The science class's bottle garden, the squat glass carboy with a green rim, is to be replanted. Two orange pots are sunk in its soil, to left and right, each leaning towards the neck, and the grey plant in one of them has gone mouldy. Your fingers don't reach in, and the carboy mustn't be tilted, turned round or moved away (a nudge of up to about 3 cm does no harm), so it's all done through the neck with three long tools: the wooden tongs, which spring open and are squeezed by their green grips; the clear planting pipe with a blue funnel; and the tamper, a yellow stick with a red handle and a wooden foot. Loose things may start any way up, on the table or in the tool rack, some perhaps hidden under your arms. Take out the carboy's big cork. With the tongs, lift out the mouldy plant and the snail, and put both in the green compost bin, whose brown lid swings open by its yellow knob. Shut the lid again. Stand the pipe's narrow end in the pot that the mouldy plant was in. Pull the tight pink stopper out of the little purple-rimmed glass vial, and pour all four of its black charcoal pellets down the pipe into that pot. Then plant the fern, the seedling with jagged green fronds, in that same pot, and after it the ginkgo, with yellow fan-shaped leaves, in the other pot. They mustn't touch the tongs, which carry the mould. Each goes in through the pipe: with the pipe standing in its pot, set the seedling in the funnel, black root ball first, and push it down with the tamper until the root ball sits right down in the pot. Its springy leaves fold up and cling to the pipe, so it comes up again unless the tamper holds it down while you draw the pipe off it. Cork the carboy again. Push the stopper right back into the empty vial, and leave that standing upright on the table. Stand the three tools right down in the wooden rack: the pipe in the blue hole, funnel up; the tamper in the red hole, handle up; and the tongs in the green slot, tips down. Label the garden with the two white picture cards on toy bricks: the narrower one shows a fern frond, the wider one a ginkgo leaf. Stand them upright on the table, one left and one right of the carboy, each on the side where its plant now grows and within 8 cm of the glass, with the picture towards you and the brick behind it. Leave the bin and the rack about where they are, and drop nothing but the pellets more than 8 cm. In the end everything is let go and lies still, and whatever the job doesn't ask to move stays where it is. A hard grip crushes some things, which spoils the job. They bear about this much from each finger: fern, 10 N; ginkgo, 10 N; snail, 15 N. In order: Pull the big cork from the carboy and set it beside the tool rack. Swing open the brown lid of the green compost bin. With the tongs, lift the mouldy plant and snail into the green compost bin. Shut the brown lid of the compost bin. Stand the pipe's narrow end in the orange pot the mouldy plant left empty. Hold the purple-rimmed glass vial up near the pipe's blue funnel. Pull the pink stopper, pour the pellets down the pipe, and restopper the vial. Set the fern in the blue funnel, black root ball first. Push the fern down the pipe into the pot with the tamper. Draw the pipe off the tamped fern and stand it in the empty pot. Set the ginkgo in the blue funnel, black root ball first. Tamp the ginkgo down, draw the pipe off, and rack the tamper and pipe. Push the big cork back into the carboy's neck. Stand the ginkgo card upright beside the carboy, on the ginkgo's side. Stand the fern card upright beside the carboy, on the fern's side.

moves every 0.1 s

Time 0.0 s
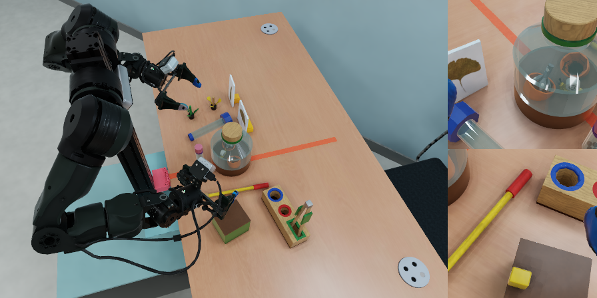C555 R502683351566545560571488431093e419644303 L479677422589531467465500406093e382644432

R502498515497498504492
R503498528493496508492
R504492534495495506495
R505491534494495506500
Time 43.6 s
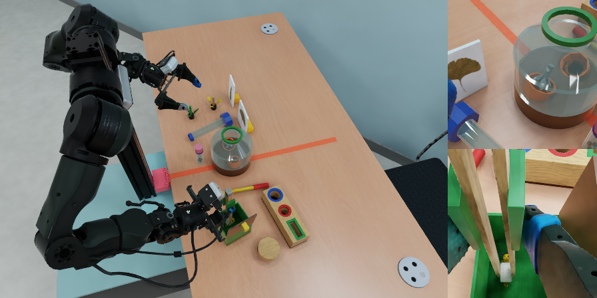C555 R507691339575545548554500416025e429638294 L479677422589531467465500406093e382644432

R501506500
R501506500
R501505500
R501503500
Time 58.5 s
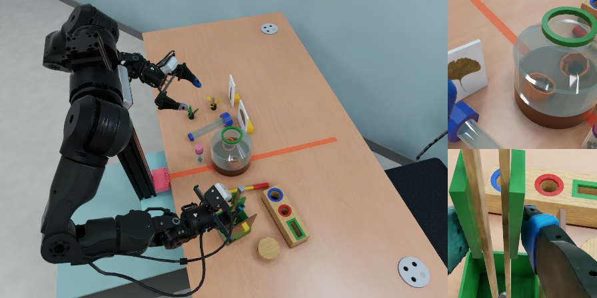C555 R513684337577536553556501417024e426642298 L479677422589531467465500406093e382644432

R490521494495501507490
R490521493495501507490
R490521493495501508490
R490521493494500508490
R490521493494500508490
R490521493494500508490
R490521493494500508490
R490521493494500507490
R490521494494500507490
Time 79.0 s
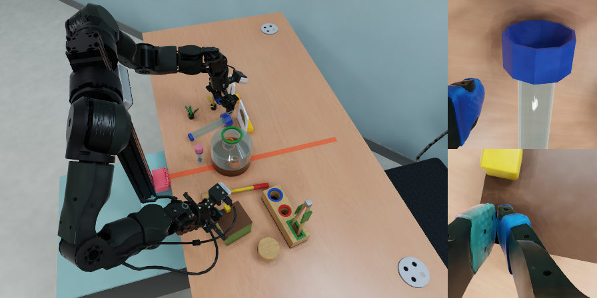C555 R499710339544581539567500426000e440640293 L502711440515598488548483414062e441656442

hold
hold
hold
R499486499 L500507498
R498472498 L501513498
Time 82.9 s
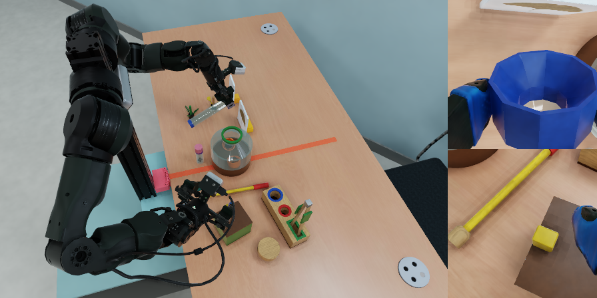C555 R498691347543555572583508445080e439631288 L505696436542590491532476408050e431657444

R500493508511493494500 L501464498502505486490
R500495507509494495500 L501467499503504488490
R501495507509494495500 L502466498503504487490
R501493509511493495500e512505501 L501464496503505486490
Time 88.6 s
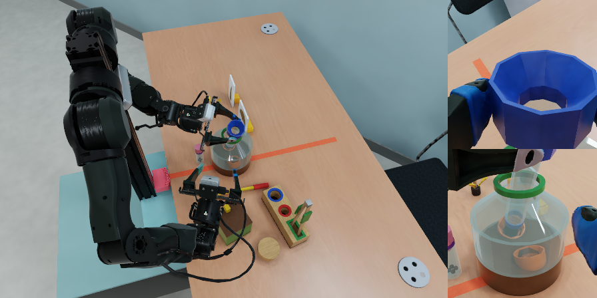C555 R498679360518498598598500482080e458638293 L512679391597517484479533408050e418665429

L500506504
L500503503
L501501502
hold
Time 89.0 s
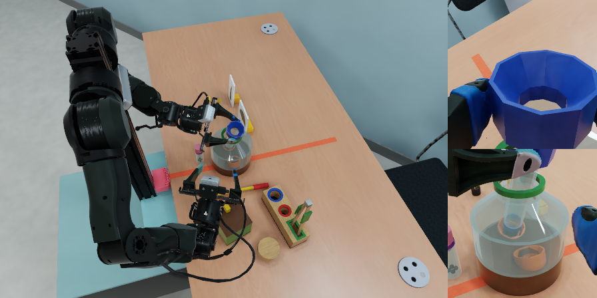C555 R498679360518498598598500482080e458638293 L511680391597517484479533408050e418665429

L501499502
L501498502
L501499501
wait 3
L500503502
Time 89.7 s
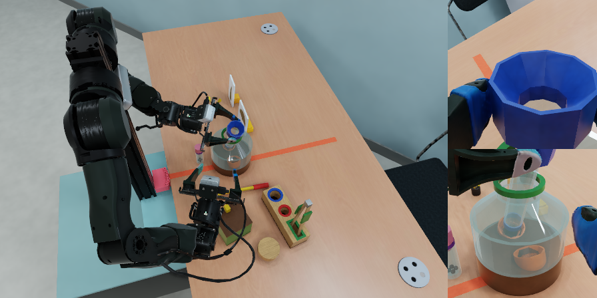C555 R498679360518498598598500482080e458638293 L512680392597517484479533408050e418665429

L500507503500499501490
L500510504
L499509503
L499508502
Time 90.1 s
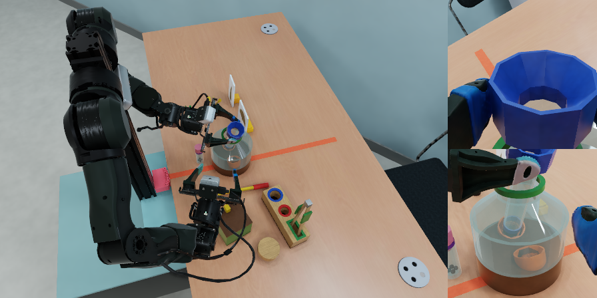C555 R498679360518498598598500482080e458638293 L512683393597517485480533408050e418665429

L499507502
L499508503
L499508503
L499506502
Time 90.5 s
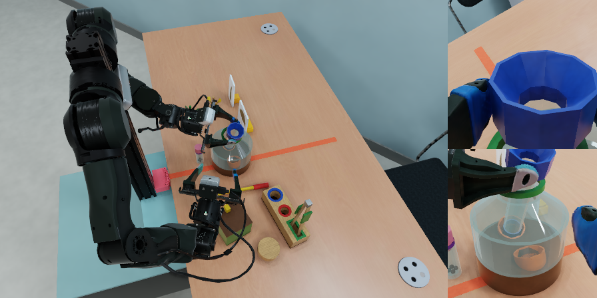C555 R498679360518498598598500482080e458638293 L512685394597517485480533408050e417665429

L499503501
L499503501
L499503500
L499503500
L499503501
L499503501
L499502500
L499502500
L499502500
L499502500
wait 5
R494511509497502501468 L500502500500500500520
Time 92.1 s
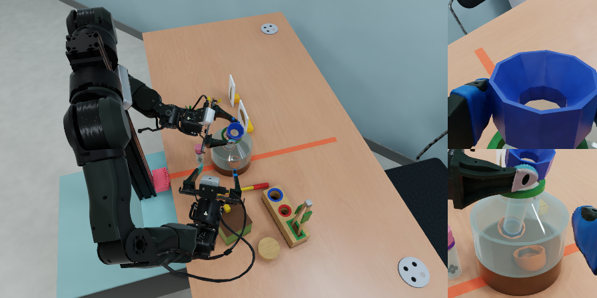C555 R499679360519499598598500481074e458638293 L511685394598516485480533408051e417665429

R488521517494505502468 L500502500500500500520
R483522521495505503480 L500501500500500500517
R480523523495505504500 L502493499
R481524523494506504500 L502493499
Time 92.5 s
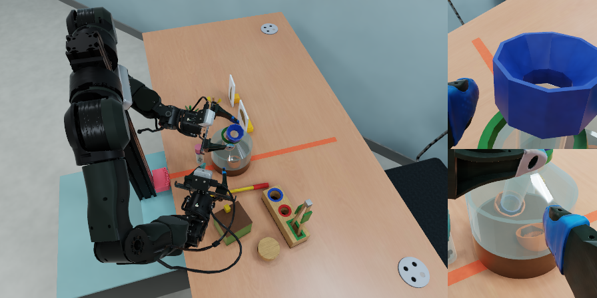C555 R494688367527509596596499473048e455642295 L511688394597519486480533408069e417664429

R481521522496505504500 L502494499
R481521522496505504500 L487494502
R482524522494506503500 L472493504
R481522522495505503500 L466495504
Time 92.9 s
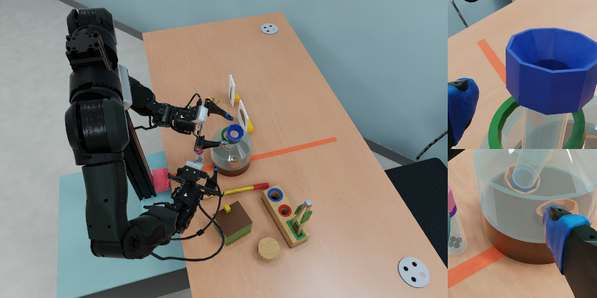C555 R489698375535518592593500464048e451648299 L505685396597517486481533408069e412663431

R481522522495505504500 L476493504e476492503
R482523521494506503500 L487492504e483495500
R482522520495505503500 L492493506
R487515512497503503500 L495496503
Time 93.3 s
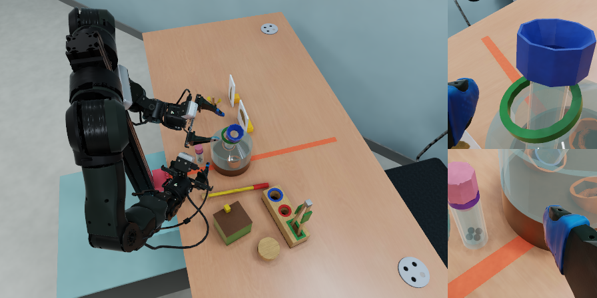C555 R483705383541525588590500457048e447653304 L499683397598517486481533407069e406661433

R491512509497503502500 L496495504
R492513509497503501500 L497492506
R489513511497502502500 L497491508
R490511508497502502500 L497492506
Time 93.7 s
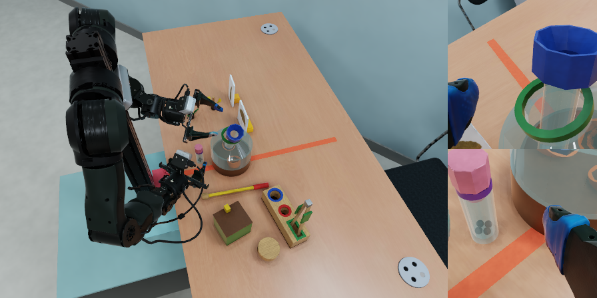C555 R481710386544529585589499454048e445656307 L499679400598516486481533408069e405659435

R492508506498502502500 L498495504
R493507506 L498496503
R493507506499501501500 L498497503
R494507505498501501500 L498496503
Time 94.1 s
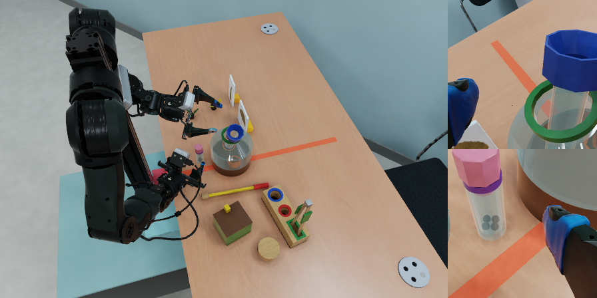C555 R480712387546531583588500452048e444657309 L498677401598516486481533408069e404658436

R493506505498501501500 L498496503
R494505504 L498497503e495498499
R495504503 L498499501e496499497
R497502502 L499501500
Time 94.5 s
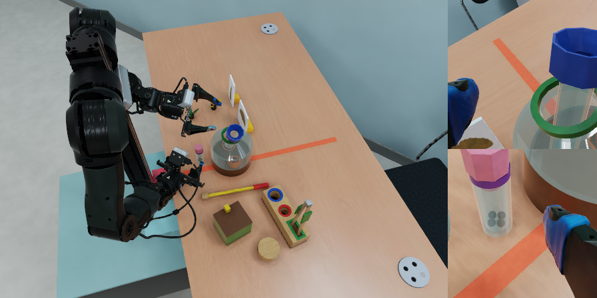C555 R479714389546533582587499451048e443658311 L497677402598517486481533408069e403657437

R497501501
R497500502
R498500502
R497500502
R498500501
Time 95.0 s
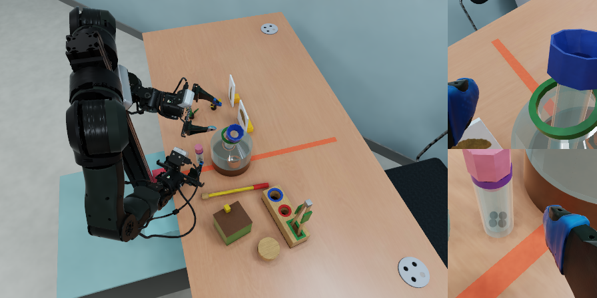C555 R478714389546533582587499451048e443658311 L498677402597517486481533408069e403658436

hold
hold
hold
R502507507
R506513513
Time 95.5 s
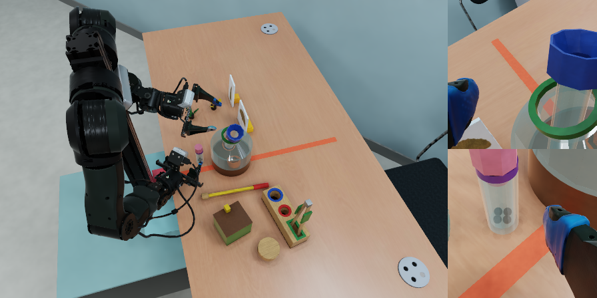C555 R478716390546534582587500451048e443659313 L497677402597517486481533408069e403658436

R506510510
R509508508
R507510509
R507510511
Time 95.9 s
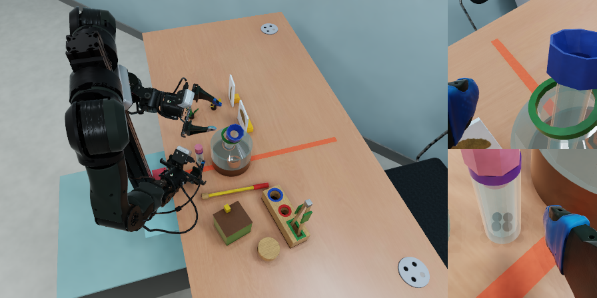C555 R480719394546534582587500451048e444662318 L497677402597517486481533408069e403658436

R505505507
R505505504
R505505505
R505505506
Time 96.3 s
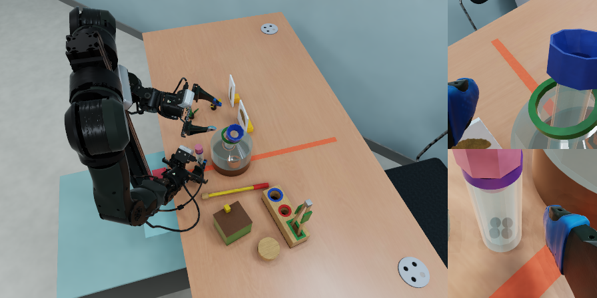C555 R481722396546534582587500451048e445663322 L497677402597517486481533408069e403658436

R504504506
R504505505
R505505505
R504503503
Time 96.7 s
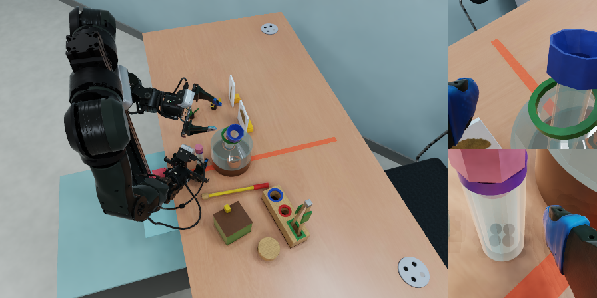C555 R482724398546534582587500451048e446664325 L497677402597517486481533408069e403658436

R503501501500500500460
R502500501500500500460
R502499501500500500465
R503499501500500500475
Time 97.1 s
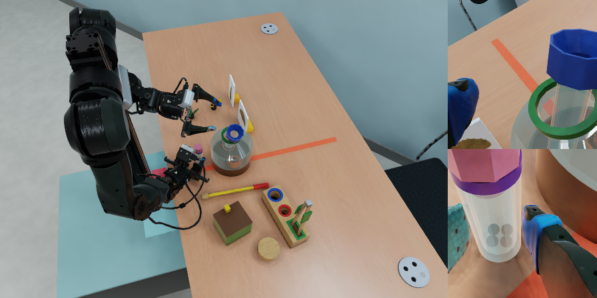C555 R482724399546534582587500451026e446664326 L497677402597517486481533408069e403658436

R503499500500500500475
R502499500500500500475
hold
hold
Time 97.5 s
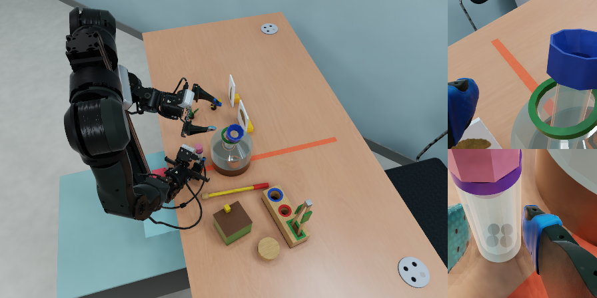C555 R482724399546534582587500451026e446664326 L497677402597517486481533408069e403658436

hold
hold
hold
L504500505496504503479
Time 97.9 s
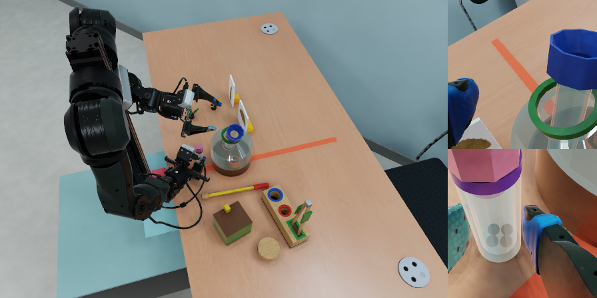C555 R482724399546534582587500451026e446664326 L497677402597518484479531407065e403657437

L509500509491507506479
L510496509493507504488
L508492504496506502500
L506490494496508503500
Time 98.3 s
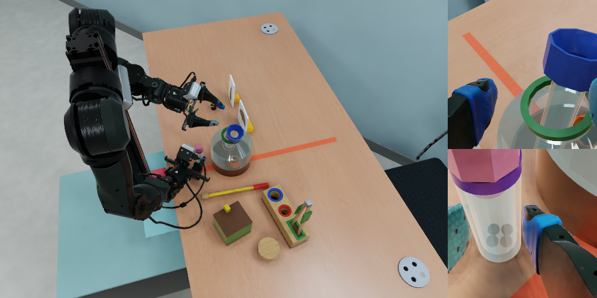C555 R482724399546534582587500451026e446664326 L500677403593524473468520407049e405656441

L508487489495510503500
L509482480494514503500
L508479475495516504500
R500484500 L508476470495517503500
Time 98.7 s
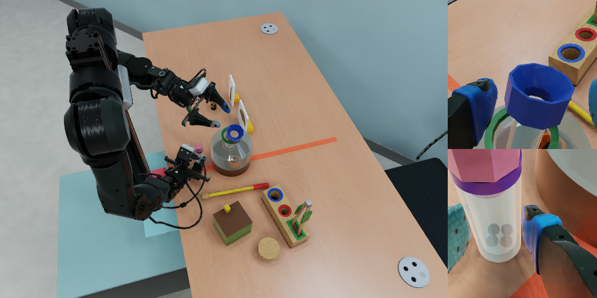C555 R482724399546534582587500451026e446664326 L502672396586527456452510413049e411657443

R500467500 L508475468495517502500
R500455502 L507475465494517503500
R497455502 L507476466494517503500
R500461500 L504485480497510501500
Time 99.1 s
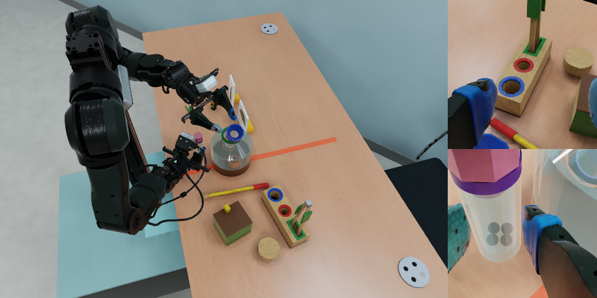C555 R483710399545535582588500452026e446661316 L504663382571526434432500427049e422659442

R501467498502500499490 L503495495500503500500
R505476492502499497490
R509483486502498496490
R515486478502496495490
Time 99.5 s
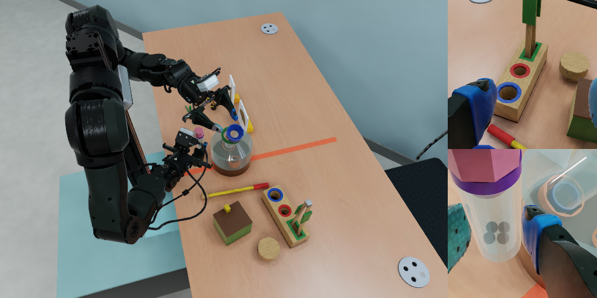C555 R485699395544531584589497455026e447656308 L505661381569525433430500428049e424660441

R518485474503495494490
R520485471502495492490
R523483473502496493490
R524482475502497495490
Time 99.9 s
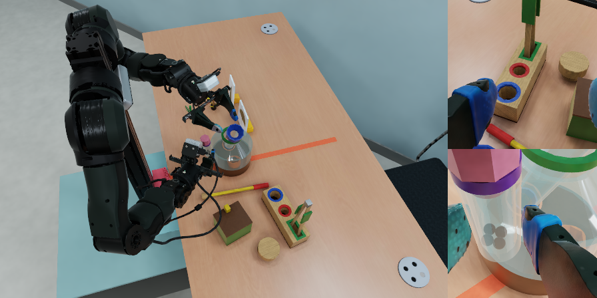C555 R492693385540525588592491461026e451650301 L505661381569526433430500428049e424660441

R526482476502498496490
R528482480500501499490
R530483485498503502490e504490493
R527483490498503503490e503493495
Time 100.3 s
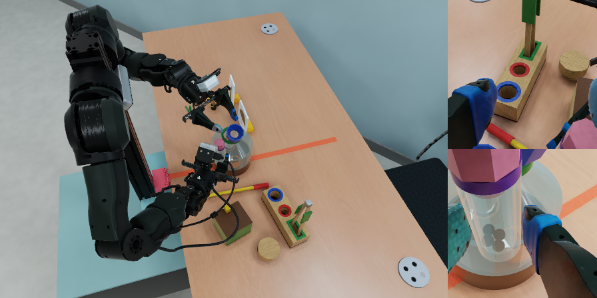C555 R502687378540526588591492460026e455644297 L505662381569526433430500428049e425660442

R520487493499503502490
R516491495498504503490
R514492498499504504490
R514491499499503503490
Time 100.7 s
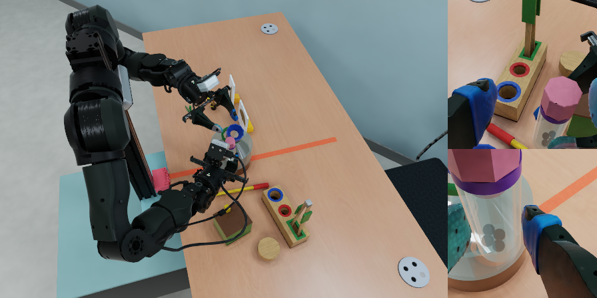C555 R508684376543530585590496456026e456643296 L505662381569526433430500428049e425660442

R512493498499503502490
R510494498499503502490
R508495499499502502490
R509495499499502501490
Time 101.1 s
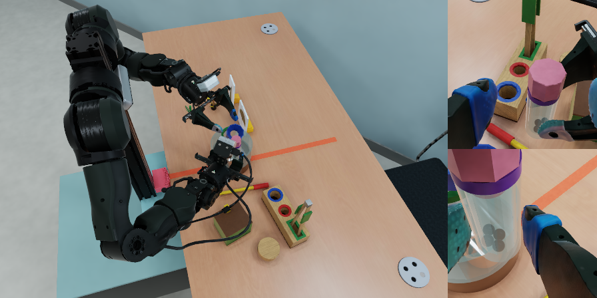C555 R511682375544533583589498453026e457642296 L505662381569526433430500428049e425660442

R509494499500502501490
R508495498500502502490
R506496499
R503498499
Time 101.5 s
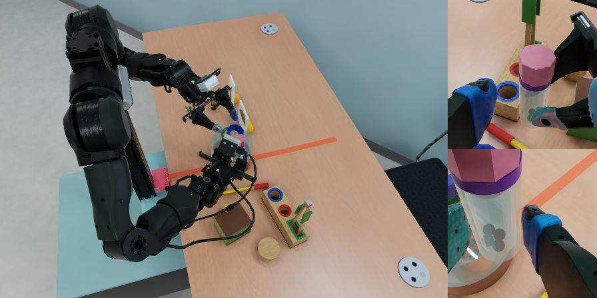C555 R514681375545535582588500452026e458642296 L505662381569526433430500428049e425660442

hold
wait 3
L506504494
L512508488
L509505490
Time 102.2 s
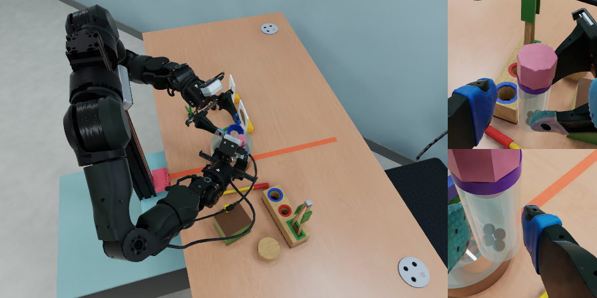C555 R514681375545534582588500452026e458642296 L507664379569526432430499429049e427661439

L509504492
L510504492
L510505490
L506502494
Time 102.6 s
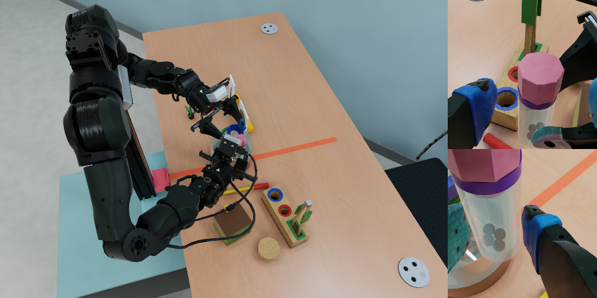C555 R514681375545534582588500452026e458642296 L511666376569527432430499429049e430662437

L505501495
L505501495
L506502494
L506502495
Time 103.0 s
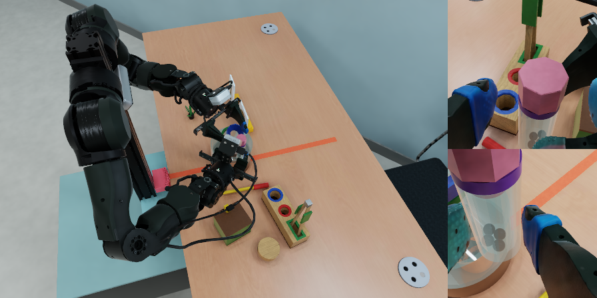C555 R514681375545534582588500452026e458642296 L513667374569527432430499428049e432662435

L506502494
L505502495
L503500496499499500460
L502499498499499500460
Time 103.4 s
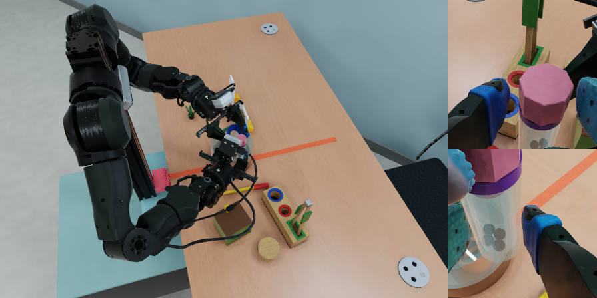C555 R514681375545534582588500452026e458642296 L514668373569526432430499428035e433663434

L501499498499500499466
L500499499500500499475
L500500500500499500475
L500499499500499500475
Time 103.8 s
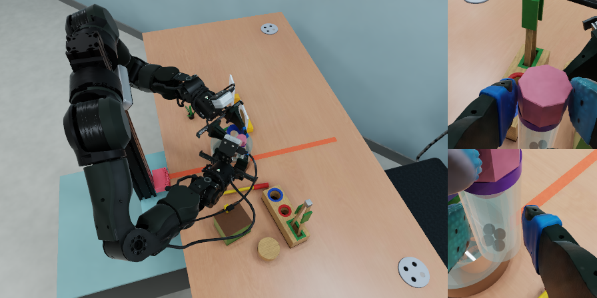C555 R514680375546534582587500451026e458642296 L514668373569526432430499428026e433663434

hold
hold
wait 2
L501495500
L501491500
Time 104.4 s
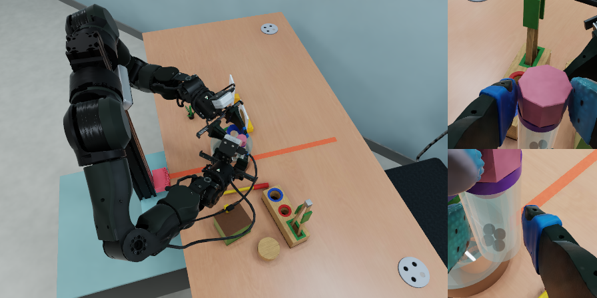C555 R514680375546534582588500452026e458642296 L514668373569527433431499428026e433663434

L500487500
L500484499
L500475499
L500469499
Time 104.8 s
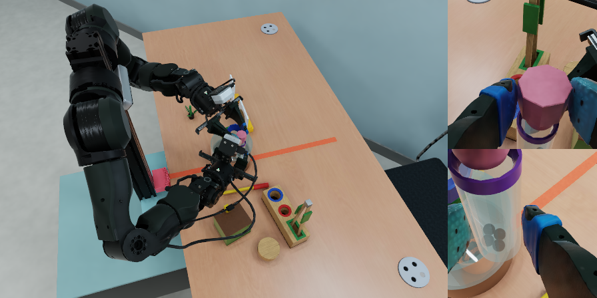C555 R514680375545534583588500452026e458642296 L514662373569528434431499428026e434662434

L501478499
L501490499
hold
hold
R502500502495499496490 L495495514
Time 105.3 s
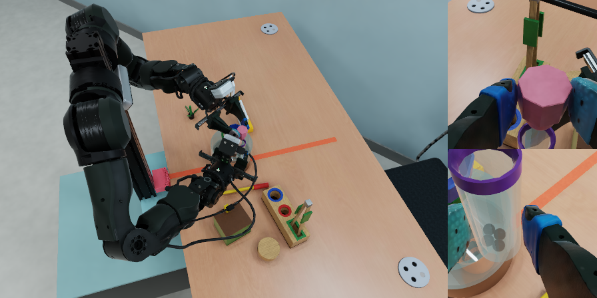C555 R514681375545535582588499452026e458642296 L514658373569526433431499428026e435662435

R503501504490497492490 L491491528
R503498507491497492490 L492492532
R503497507491497492490 L490494530
R502498508490496491490 L488493532
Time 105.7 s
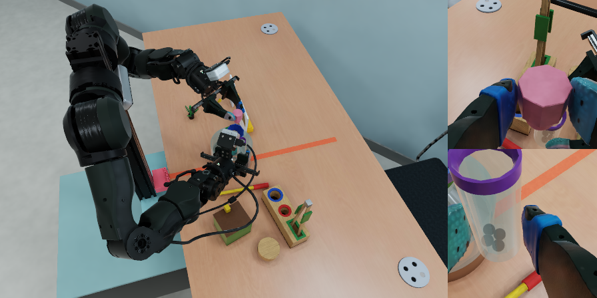C555 R515682376546542578588482457026e460642296 L511654385570526433431499428026e430659442

R502497508492496492490 L490493531
R502497508492496492490 L490492530
R503498507490496491490 L489492532
R502497508491496492490 L490493530
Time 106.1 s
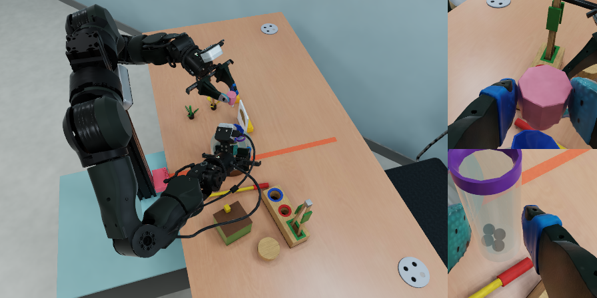C555 R516682378548548574588466465026e462643298 L507651397570526433431499428026e424653450

R502497508492496492490 L490493530
R503498508490496491490 L488492532
R502498507491497492490 L491494531
R502496509490496491490 L495498517
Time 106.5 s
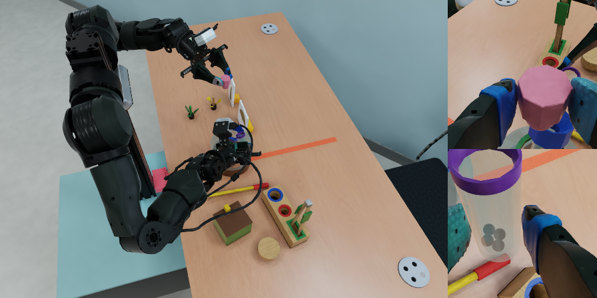C555 R517682379550552569585454474026e464644299 L503647407570525433431500428026e418647456

R503498509487495489490 L498501505
R504497511487494488490 L499502500
R503498511486494488490 L499502500
R503498509486494488490 L499502500
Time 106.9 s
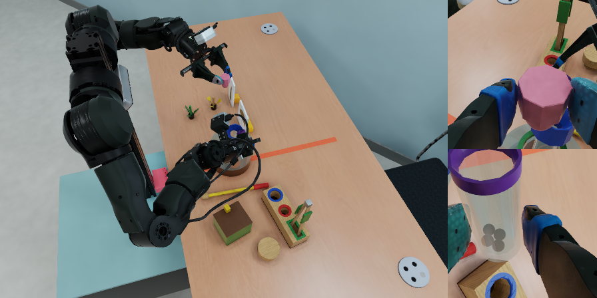C555 R520682382555558560576435492026e468646303 L503647409570526433431500428026e417646456

R502497509486495487490 Le499493505
R502497506486497486490 Le499492506
R500497506487497487490 L499502501
R499497503487498487490 L501498501
